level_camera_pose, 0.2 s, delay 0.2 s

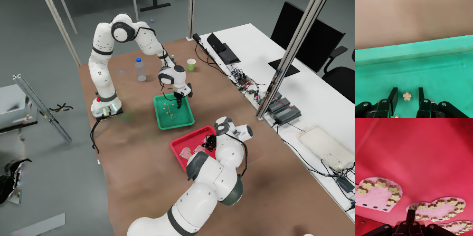R 173 1173 672, -62 76 18, -27 1 -96, 0. L 9 1181 1031, 0 100 -1, 9 -1 -100, 34. Camera 1196, 0 79 61, 100 0 0
R543793418438576518473501404000 L502795508500600499509499400034

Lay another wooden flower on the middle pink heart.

R543794417438577517474500403000 L502795508500600500509500400000
